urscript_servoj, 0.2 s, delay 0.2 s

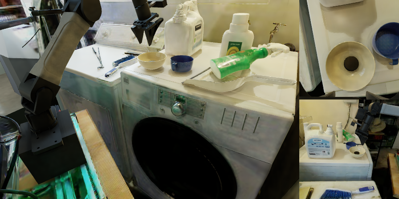R joints 24 138 145 -77 4 11, 454 198 131, 33 7 -94, 22 -98 0, 59. Camera 79 -493 329, 41 74 -54, 86 -51 -5
servoj([0.4185, 2.4134, 2.5242, -1.3414, 0.0701, 0.1844])
rq_move(50)

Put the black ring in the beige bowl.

halt
